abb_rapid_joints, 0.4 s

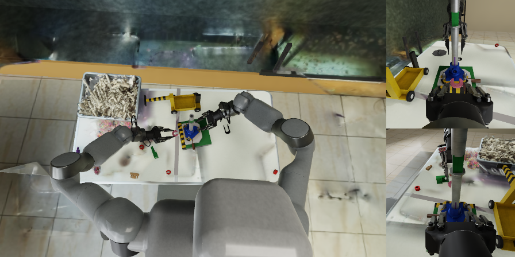R joints 12 68 -91 51 56 17 -54, 499 23 143, -21 68 -71, 96 29 0, 48. L joints 12 -36 66 -69 -50 -23 34, 453 161 123, 26 -83 -49, -95 -30 0, 35. Camera 70 47 1388, 32 0 -95, 5 -100 1
T_ROB_R: MoveAbsJ [12.1,68.0,-90.6,51.1,55.7,17.0,-53.8], vmax, fine, tool0;
T_ROB_R: g_MoveTo 48.1;
T_ROB_L: MoveAbsJ [12.0,-36.0,66.2,-68.6,-49.8,-23.4,34.2], vmax, fine, tool0;
T_ROB_L: g_MoveTo 35.3;

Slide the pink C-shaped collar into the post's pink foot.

T_ROB_R: MoveAbsJ [11.1,70.0,-90.5,49.3,55.6,17.1,-53.8], vmax, fine, tool0;
T_ROB_R: g_MoveTo 49.3;
T_ROB_L: MoveAbsJ [11.8,-36.1,66.1,-68.3,-50.0,-23.6,34.5], vmax, fine, tool0;
T_ROB_L: g_MoveTo 0.4;
